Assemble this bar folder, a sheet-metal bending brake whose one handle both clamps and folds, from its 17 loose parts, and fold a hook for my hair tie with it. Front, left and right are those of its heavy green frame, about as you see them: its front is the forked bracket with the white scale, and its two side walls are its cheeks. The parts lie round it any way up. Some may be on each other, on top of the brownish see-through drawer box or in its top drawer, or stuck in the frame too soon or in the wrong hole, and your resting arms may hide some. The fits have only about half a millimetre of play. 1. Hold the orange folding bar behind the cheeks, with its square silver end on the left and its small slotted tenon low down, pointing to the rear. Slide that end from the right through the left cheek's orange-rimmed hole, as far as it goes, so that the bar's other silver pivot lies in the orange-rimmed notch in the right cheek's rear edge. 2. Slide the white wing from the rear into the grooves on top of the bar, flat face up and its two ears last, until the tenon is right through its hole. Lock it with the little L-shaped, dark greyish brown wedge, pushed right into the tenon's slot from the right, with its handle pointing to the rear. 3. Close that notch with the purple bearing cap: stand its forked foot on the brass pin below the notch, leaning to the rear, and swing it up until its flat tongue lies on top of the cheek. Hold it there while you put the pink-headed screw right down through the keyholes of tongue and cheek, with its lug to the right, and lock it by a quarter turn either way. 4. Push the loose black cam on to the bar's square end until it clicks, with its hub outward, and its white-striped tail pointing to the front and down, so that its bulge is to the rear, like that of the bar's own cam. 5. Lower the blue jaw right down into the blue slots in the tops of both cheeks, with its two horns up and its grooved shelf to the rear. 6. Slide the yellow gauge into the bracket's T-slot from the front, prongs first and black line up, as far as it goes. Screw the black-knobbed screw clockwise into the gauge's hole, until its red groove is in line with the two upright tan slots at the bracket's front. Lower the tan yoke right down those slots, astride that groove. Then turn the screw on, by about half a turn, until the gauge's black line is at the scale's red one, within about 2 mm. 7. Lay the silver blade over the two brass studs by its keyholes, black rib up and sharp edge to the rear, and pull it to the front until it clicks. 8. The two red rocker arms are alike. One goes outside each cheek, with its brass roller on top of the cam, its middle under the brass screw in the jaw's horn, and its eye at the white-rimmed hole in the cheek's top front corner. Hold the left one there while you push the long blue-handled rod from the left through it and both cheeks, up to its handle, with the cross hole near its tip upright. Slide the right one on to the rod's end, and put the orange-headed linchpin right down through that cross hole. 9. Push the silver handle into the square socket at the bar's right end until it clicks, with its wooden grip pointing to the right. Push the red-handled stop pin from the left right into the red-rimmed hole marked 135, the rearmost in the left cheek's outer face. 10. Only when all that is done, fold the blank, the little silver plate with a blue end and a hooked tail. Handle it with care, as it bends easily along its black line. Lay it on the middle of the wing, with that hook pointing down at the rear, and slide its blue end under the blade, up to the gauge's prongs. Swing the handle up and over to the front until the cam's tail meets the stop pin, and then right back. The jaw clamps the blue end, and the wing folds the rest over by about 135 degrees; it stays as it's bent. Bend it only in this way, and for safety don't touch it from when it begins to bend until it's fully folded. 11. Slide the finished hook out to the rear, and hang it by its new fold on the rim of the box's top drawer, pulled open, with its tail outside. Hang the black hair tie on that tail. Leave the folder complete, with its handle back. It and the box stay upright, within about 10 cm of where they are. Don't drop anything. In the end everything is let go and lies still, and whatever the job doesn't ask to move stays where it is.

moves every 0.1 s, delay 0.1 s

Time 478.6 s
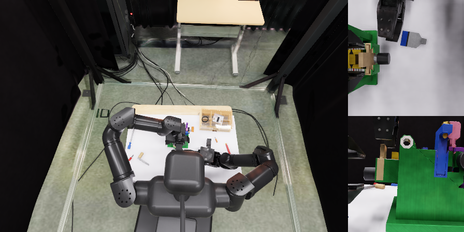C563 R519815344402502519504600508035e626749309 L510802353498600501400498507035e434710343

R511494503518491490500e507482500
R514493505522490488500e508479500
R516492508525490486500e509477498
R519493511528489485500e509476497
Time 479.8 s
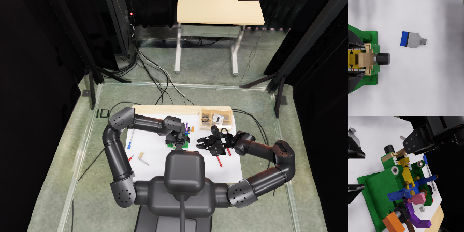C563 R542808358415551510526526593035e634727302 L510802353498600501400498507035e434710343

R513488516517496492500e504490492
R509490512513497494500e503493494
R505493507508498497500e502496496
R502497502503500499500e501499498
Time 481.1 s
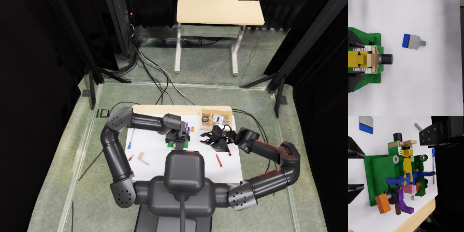C563 R548804364420557518523501597035e636723299 L510796353499600501400499507035e433707342

hold
L499502498498499499500e497502499
L498505491493496497500e492507499
L498510482487491494500e486515499
L499514475481485492500e481522498
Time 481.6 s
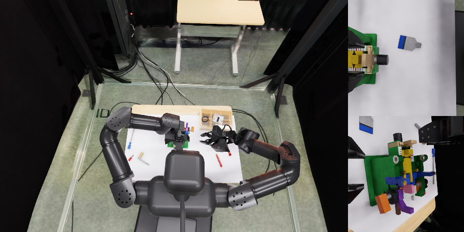C563 R548804364420557518523501597035e636723299 L510797349503600491400503500035e429710341

L501515469475481490500e478528496
L503514466471477489500e474532493
L503511468468473488500e471535489
L504508472466470488500e469537484
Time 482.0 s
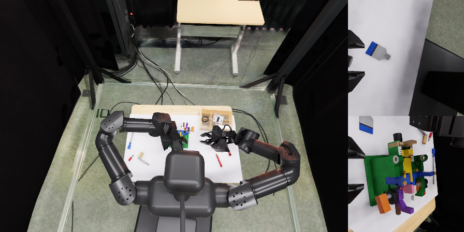C563 R548804364420557518523501597035e636723299 L511802335528586457407512465035e419722338

L503506478465467489500e468537480
L502505486465465490500e468535475
L498506495466464492500e469533472
L493509502466464494500e471529469
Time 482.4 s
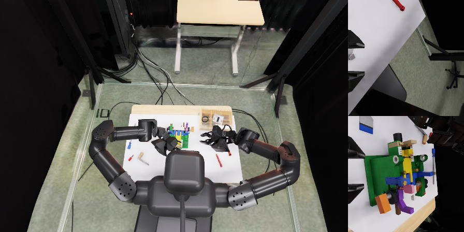C563 R548804364420557518523501597035e636723299 L513802329560557444433499426035e407734330

L488513508468465496500e473525468
L483518511471466498500e476520468
L480520512474469499500e479515469
L478521510477474500500e483511473
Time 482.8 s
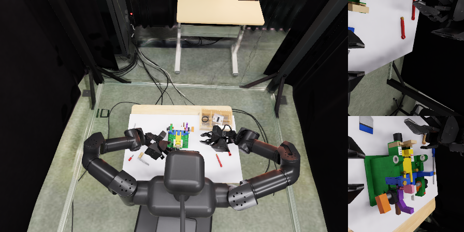C563 R548804364420557518523501597035e636723299 L507807334590529466479460411035e396743317

L478520508481479501500e487508477
L482517505486484502500e490504483
L489511503492491501500e495502490
L496505499496497501500e498501496
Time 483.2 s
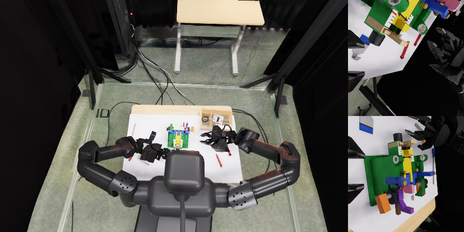C563 R548804364420557518523501597035e636723299 L500813337595525483500442418035e392745309

L499502499
hold
hold
hold
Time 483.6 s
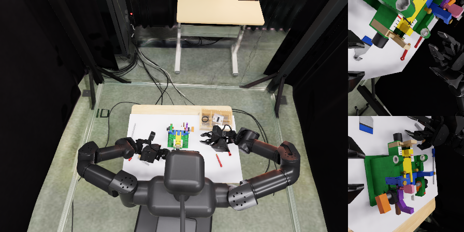C563 R548804364420557518523501597035e636723299 L500814337595525483501441419035e391746309

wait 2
L500500500499499499500e500501500
L502499500496497498500e500501500
L504497500491495497500e501500501
L506495501486492497500e501500502
L507494503482490496500e502499503
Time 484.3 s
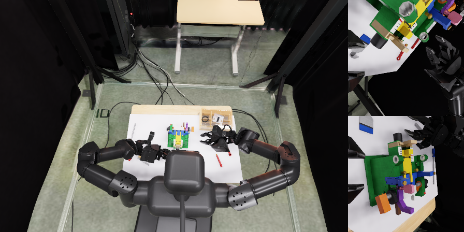C563 R548804364420557518523501597035e636723299 L501813338597521487504434425035e391746309

L507495503480489495500e502499504
L505498504478489496500e502499504
L504500506477488497500e502499504
L503502507477487497500e502498504
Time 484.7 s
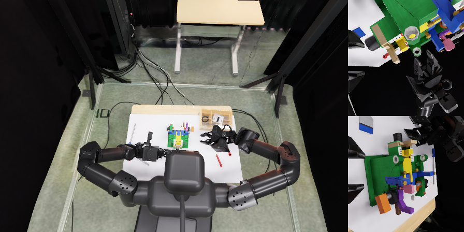C563 R548804364420557518523501597035e636723299 L503811340599512499510414450035e392746310

L501505505477488497500e502498504
L499507505478488498500e502498504
L498508505481489499500e502498503
L498507504485492499500e501499503
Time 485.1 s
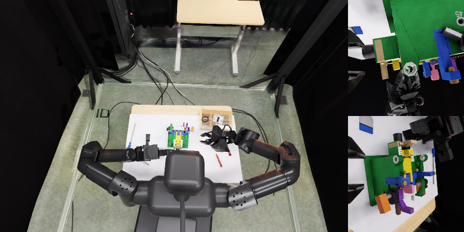C563 R548804364420557518523501597035e636723299 L503813344598511514513402483035e393745312

L499506503489494500500e501499503
L499504502493496500500e501499502
L500502500497499500500e501500501
hold
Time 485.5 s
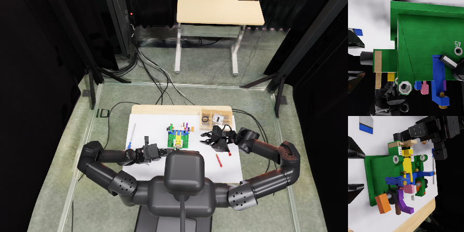C563 R548804364420557518523501597035e636723299 L502815345597513520513401499035e393745312

hold
hold
hold
L504500501
L507501501
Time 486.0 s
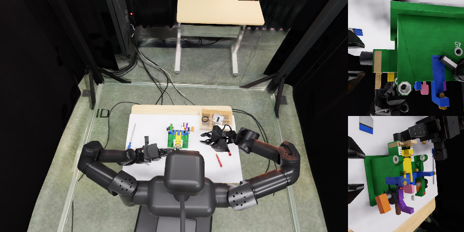C563 R548804364420557518523501597035e636723299 L503815345597513520514401499035e393745313

L507501502
L506501502
L506501503
L505501502
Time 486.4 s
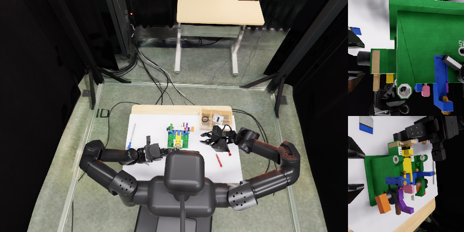C563 R548804364420557518523501597035e636723299 L506815345597513519513401499035e395746314

L504501502
L503501502
L503500502
L503500502
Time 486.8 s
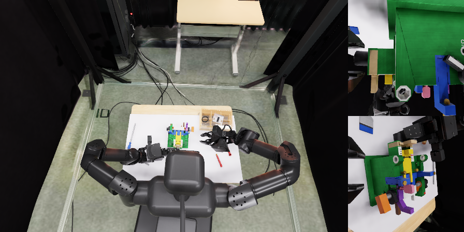C563 R548804364420557518523501597035e636723299 L507816345597513519513401499035e396747315

L504500501
L503501501
L503501501
L503500502
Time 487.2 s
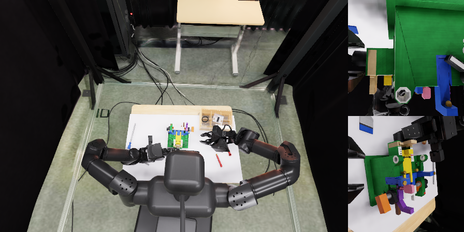C563 R548804364420557518523501597035e636723299 L509816346597513519514401499035e397747316

L503500502
L503500502
L503501501
L502501501
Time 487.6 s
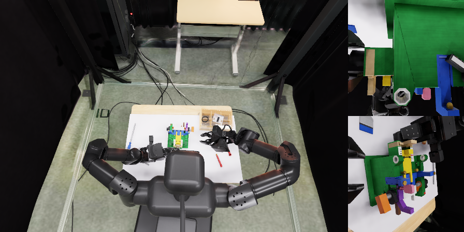C563 R548804364420557518523501597035e636723299 L510816346597513519513401499035e397747317

L502501502
L503500502
L503500502
L501500501500499500466
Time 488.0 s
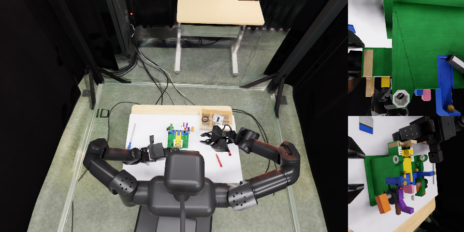C563 R548804364420557518523501597035e636723299 L511816346597513519514401499035e398748317

L500500501500499500466
L500500500500500500477
L500500500500500500477
L500500500500500500477
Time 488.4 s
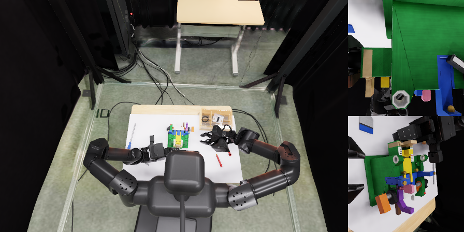C563 R548804364420557518523501597035e636723299 L511816346597513520514401499024e398747317

L500499500
L500499500
L500500500
hold
L499500500501500508490
L499500500501500516490
L500500500501500519490
L500500500501500519490
L499500500501500519490
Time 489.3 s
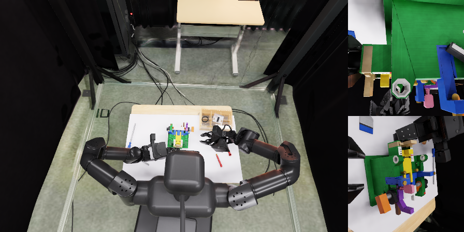C563 R548804364420557518523501597035e636723299 L511817346592534520535406498024e396743317

L499499500501500519490
L499499500501499519490
L499499500502499519490
L500499500501500519490
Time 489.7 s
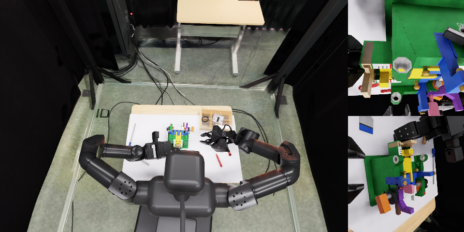C563 R548804364420557518523501597035e636723299 L511817346577561521563422496024e397737320

L500499500501500519490
L500500501501500519490
L499499500501500519490
L499499501501500519490
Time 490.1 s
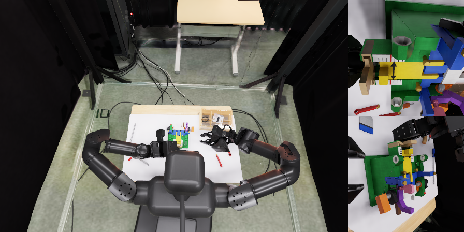C563 R548804364420557518523501597035e636723299 L510817346556580522582443495024e403733327

L500499501501500519490
L500500501502500519490
L500499501502500519490
L500499501501500519490
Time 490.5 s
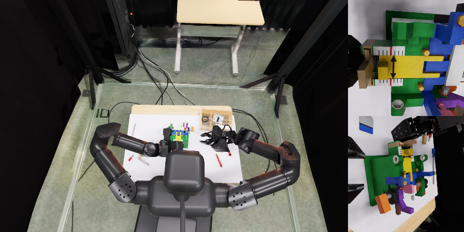C563 R548804364420557518523501597035e636723299 L510818346535591524594465494024e413730335

L500499501501500519490
L500499501501500519490
L500499501502500519490
L500499502502500519490
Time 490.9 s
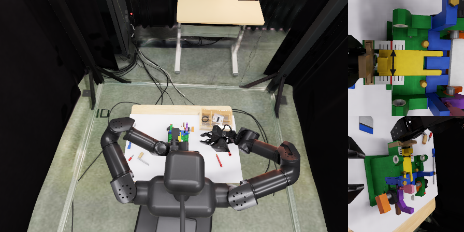C563 R548804364420557518523501597035e636723299 L510818346508596525600493493024e428726342

L500499502501500519490
L501499502501499511514
L501499502501500503513
L500500501500500500512
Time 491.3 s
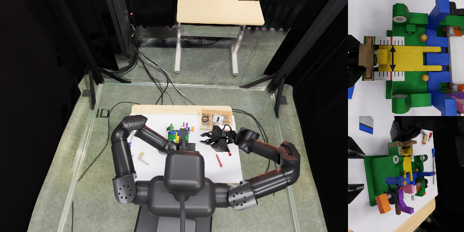C563 R548804364420557518523501597035e636723299 L510817346488596527599514493029e441725346

hold
hold
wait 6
L500500500500500491500
L500500500499500483500
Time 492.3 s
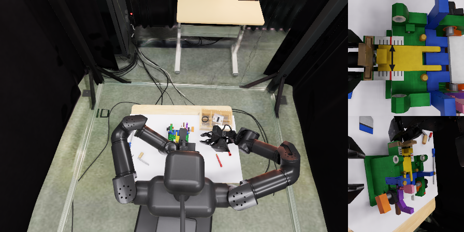C563 R548804364420557518523501597035e636723299 L510817347491596527599511493036e439725346

L497501498498499482500
L499501497498500482500
L499501497499500481500
L499501497499500481500
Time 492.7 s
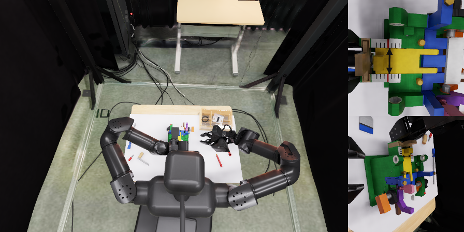C563 R548804364420557518523501597035e636723299 L511817347518595525598484494036e424727341

L498502497498500482500
L498502497498500482500
L498502497498500481500
L499502497498500481500
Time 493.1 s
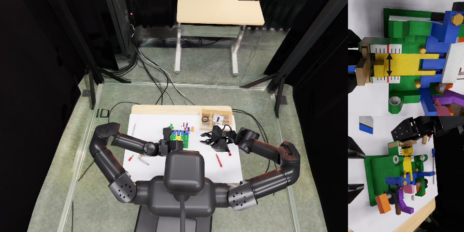C563 R548804364420557518523501597035e636723299 L511816347547585523588453494036e408731331

L498503498498499482500
L498503498499499482500
L498503498499500482500
L497504498498500482500
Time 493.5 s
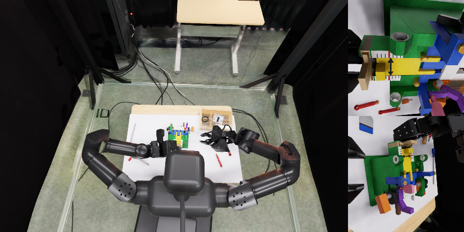C563 R548804364420557518523501597035e636723299 L512816346569569522571430494036e399735323

L497504500498500482500
L497504500498500482500
L498504499498499482500
L498504499499499482500
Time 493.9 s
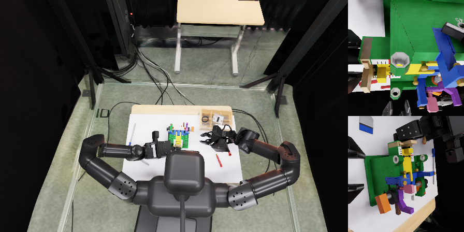C563 R548804364420557518523501597035e636723299 L512815347586547521549413496036e396739318

L498504498499500482500
L497504499498500482500
L499504499498500482500
L499504500498500482500
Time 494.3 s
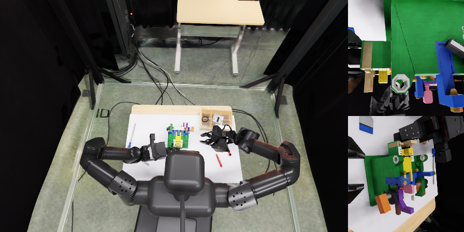C563 R548804364420557518523501597035e636723299 L511815347596521520522402498036e396744317

L500504499499500490464
L499505500500500498464
L501501500500500500476
L501500500500500500477
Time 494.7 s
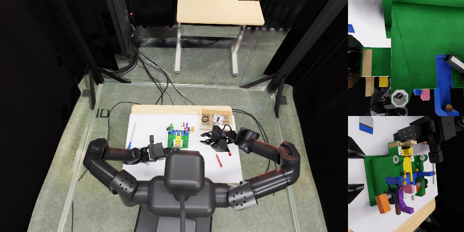C563 R548804364420557518523501597035e636723299 L511816347597513520513401499025e398747317

L501500499500500500477
L501501499500500508490
L501501500501500515490
L501501499501500518490
L500501499501500518490
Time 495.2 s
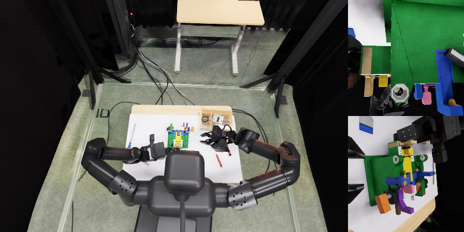C563 R548804364420557518523501597035e636723299 L511816347594529520530405498025e396744317

L500500500501500518490
L500500500501500518490
L500500499501500518490
L500500499501500518490
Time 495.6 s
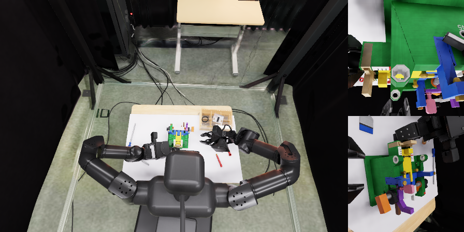C563 R548804364420557518523501597035e636723299 L511817347583552521554416496025e396739318

L500500500501500518490
L500500500501500517490
L500500500501500517490
L500501500501500518490
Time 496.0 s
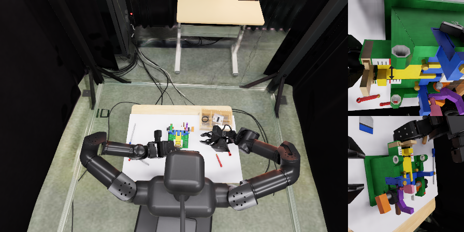C563 R548804364420557518523501597035e636723299 L511817347567571522574433495025e399734323

L500501500501500518490
L500500500501500518490
L499500500501500518490
L499501500501500518490
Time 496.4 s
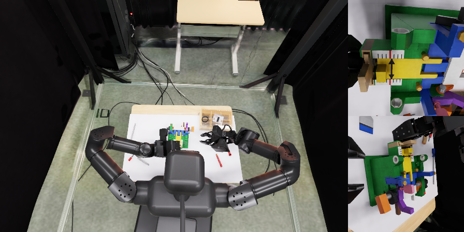C563 R548804364420557518523501597035e636723299 L510817347546586523589454494025e408731331

L500500500501500518490
L500500500501500518490
L500500500501500510514
L500500500500500502513
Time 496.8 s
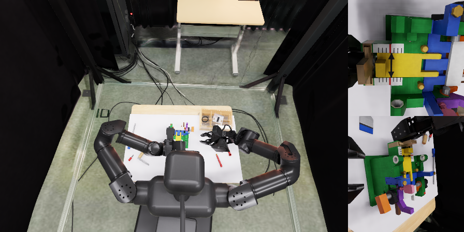C563 R548804364420557518523501597035e636723299 L510817347526594524597475493025e417728338

L500501500500500500511
hold
hold
hold
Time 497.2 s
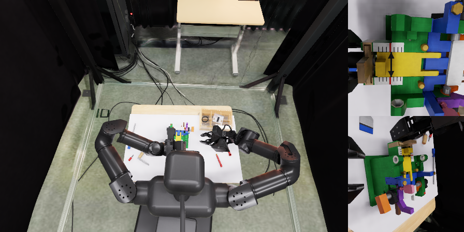C563 R548804364420557518523501597035e636723299 L510817347526593524597475493036e417728337

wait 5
L500500500500499493500
L501499499499499485500
L498501497498500483500
L499501497498501483500
L499501498498500483500
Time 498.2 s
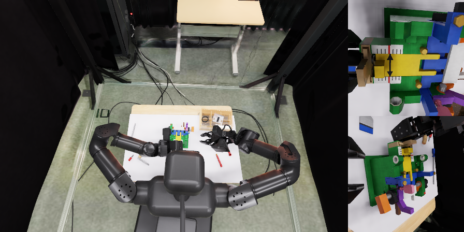C563 R548804364420557518523501597035e636723299 L511817347545586523589456494036e409730332

L498501499498499483500
L498502499499499483500
L498502499499500483500
L498502499498500483500
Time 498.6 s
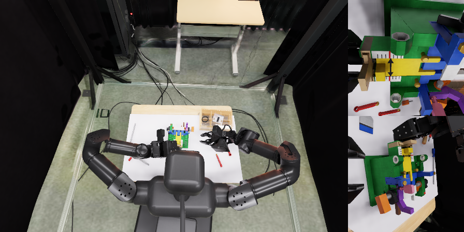C563 R548804364420557518523501597035e636723299 L512816346568570522572431494036e399735323

L497502500498500483500
L497503500498500483500
L497503500498499483500
L498503500499499483500
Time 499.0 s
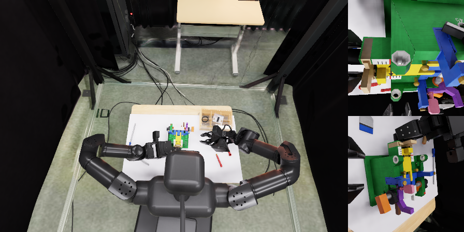C563 R548804364420557518523501597035e636723299 L512816347584550521552415496036e396739318

L498503499499500483500
L498503499498500483500
L498503500498500483500
L499502500499500483500
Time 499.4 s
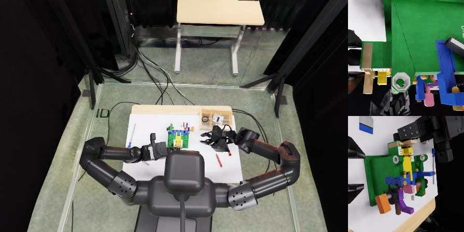C563 R548804364420557518523501597035e636723299 L511816346593530520531405497036e396743317

L499502501499500483500
L499502500499500491464
L499503501499499498464
L500499501500500500476
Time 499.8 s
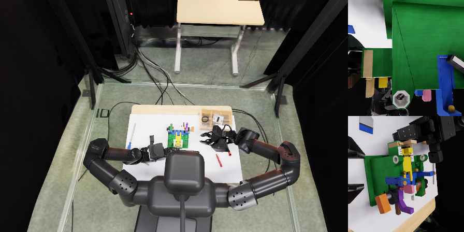C563 R548804364420557518523501597035e636723299 L511816346597513519514401498025e398748318

L500499501500500500476
L500499501500500500476
L500499500500500508490
L500500500500500516490
L500500500501500519490
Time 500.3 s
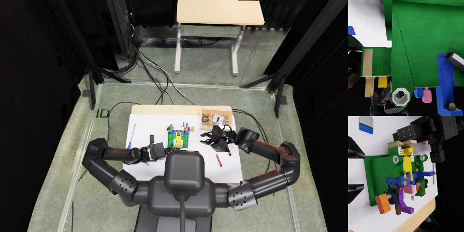C563 R548804364420557518523501597035e636723299 L511816346596521519522402498025e397746317

L500500500501500519490
L499499501501499519490
L499499501501499519490
L499499500501500519490
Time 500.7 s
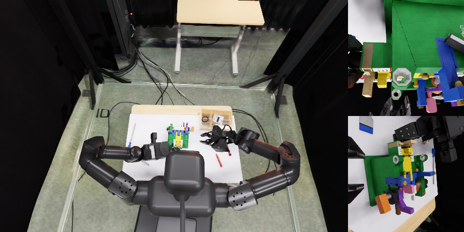C563 R548804364420557518523501597035e636723299 L511817346586546520548412497025e395740317

L499499501501500519490
L500499501501500519490
L500499501501500519490
L499499501501500519490
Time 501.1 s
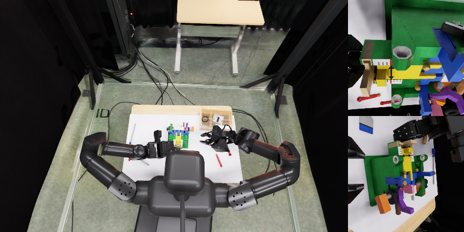C563 R548804364420557518523501597035e636723299 L511817346567571521573432495025e399735323

L499499501501499519490
L500499501501499519490
L500499501501500519490
L500499501501500511514
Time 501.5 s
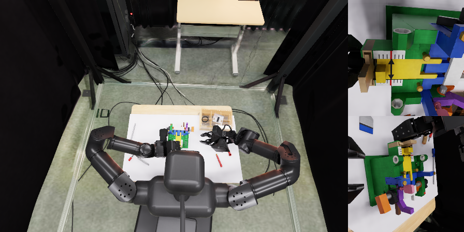C563 R548804364420557518523501597035e636723299 L510817346545586523589455494025e406732330

L500499501500500503512
L500499501500500500511
hold
hold
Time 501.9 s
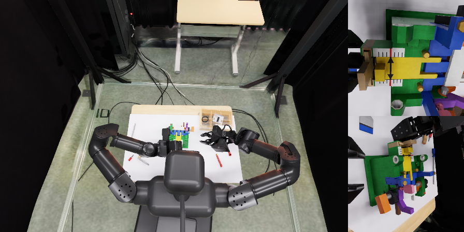C563 R548804364420557518523501597035e636723299 L510817346542588523591458494036e409730332

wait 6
L498495498
L495490497
L494488497
L494488497
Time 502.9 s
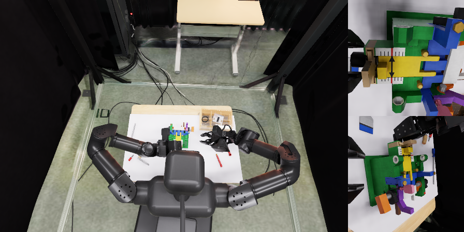C563 R548804364420557518523501597035e636723299 L509815346543587523590458494036e407729331

L488478500
L481468504
L479462508
L480462508
